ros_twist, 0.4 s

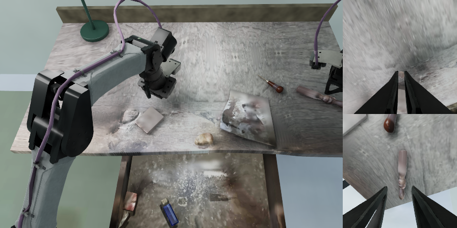R 473 -398 83, 3 8 -100, 90 -44 0, 47. L 464 113 38, 20 -10 -98, -46 -89 0, 11. Camera 19 29 672, 50 7 -86, 5 -100 -5

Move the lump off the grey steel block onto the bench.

right_twist: {linear: {x: 0.000, y: 0.000, z: 0.000}, angular: {x: 0.00, y: 0.00, z: 0.00}}
right_gripper: {position: 0.048}
left_twist: {linear: {x: -0.006, y: 0.003, z: -0.041}, angular: {x: 0.02, y: 0.03, z: 0.00}}
left_gripper: {position: 0.007}
